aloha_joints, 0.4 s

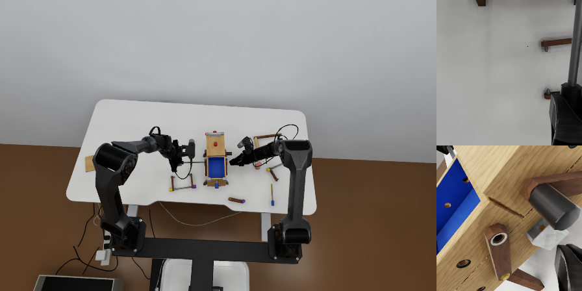R joints 4 139 -70 72 58 -102, 350 -97 92, -7 82 -57, 68 -38 -63, 0. L joints -22 108 -54 -14 32 75, 313 144 145, 1 -13 -99, -100 -8 0, 15. Camera -146 -27 1200, 47 0 -89, 5 -100 2
[-0.393, 1.885, -0.948, -0.241, 0.567, 1.313, 0.15, 0.076, 2.422, -1.225, 1.251, 1.015, -1.786, 0.00]

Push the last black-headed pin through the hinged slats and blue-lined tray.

[-0.403, 1.884, -0.952, -0.234, 0.572, 1.300, 0.00, 0.076, 2.422, -1.225, 1.251, 1.015, -1.786, 0.00]
